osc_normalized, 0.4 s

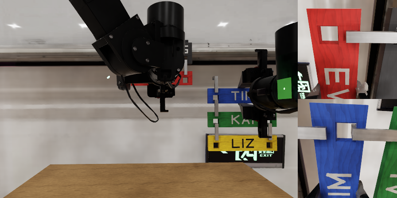R 409 -228 113, 100 -1 -5, -5 -1 -100, 36. L 451 -38 160, 100 0 -5, 5 0 100, 36. Camera -34 -12 114, 100 1 -2, 1 -100 -1

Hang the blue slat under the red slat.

[0.000, 0.000, 0.000, 0.000, 0.000, 0.000, 0.51, 0.003, 0.003, 0.001, 0.003, 0.001, -0.006, -0.06]
